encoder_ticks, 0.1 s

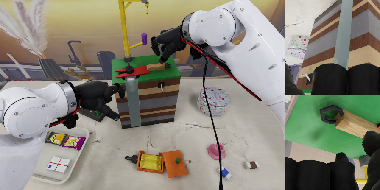R joints -36 -61 53 -89 -35 -2 56, 578 -66 326, -6 42 -90, -99 -15 0, 30, tips -33 -124 206, -20 -154 204, -30 -119 117, -5 -123 123, 0 -119 94. L joints 83 -68 -84 -126 46 -8 -62, 417 85 260, -5 -60 -80, 99 -16 6, 59, tips -25 103 223, -12 173 215, -11 112 130, -3 124 111, 16 121 105. Camera 71 -10 673, 69 2 -72, -2 -100 -4
1642,1355,2646,1036,1651,2020,2680,30,-33,-124,206,-20,-154,204,-30,-119,117,-5,-123,123,0,-119,94,2989,1271,1095,609,2572,1954,1346,59,-25,103,223,-12,173,215,-11,112,130,-3,124,111,16,121,105

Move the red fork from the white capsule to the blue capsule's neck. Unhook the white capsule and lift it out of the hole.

1642,1355,2646,1036,1651,2020,2680,31,-33,-125,207,-19,-153,204,-30,-119,117,-5,-123,123,0,-119,94,2919,1255,994,698,2419,1932,1347,62,-25,103,223,-12,172,215,-11,112,130,-3,124,111,16,121,105
